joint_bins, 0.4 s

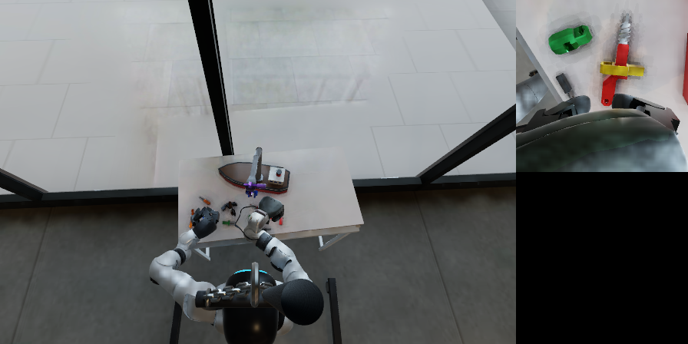R joints -49 2 51 37 -93 82 59, 317 -71 58, -6 1 -100, 94 -33 -6, 24, tips -29 70 131, -25 95 129, -57 44 58. L joints -43 57 -99 22 81 58 38, 334 194 82, 87 26 -41, 23 -97 -13, 27, tips 23 59 122, 23 90 125, 50 34 46. Camera 26 -8 1100, 42 -2 -91, -2 -100 1

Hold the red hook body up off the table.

123 149 97 160 157 126 72 79 128 128 128 128 128 128 128 128 128 128 128 128 128 128 128 128 91 128 128 128 128 128 128 128 128 128
